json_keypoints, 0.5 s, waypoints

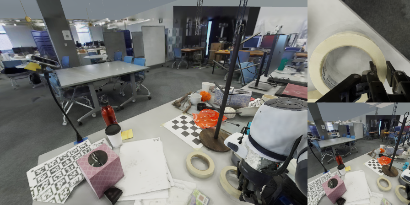R 436 100 41, 1 1 -100, -60 80 0, 18. Camera 428 455 517, 71 -54 -46, -63 -78 -5
{"arm": {"points": [435.6, 98.7, 160.6, 447.8, 84.2, 40.6, 424.6, 114.8, 40.7]}}

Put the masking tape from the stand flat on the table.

{"arm": {"points": [433.8, 90.8, 155.0, 439.2, 83.0, 35.0, 427.6, 99.7, 35.1]}}
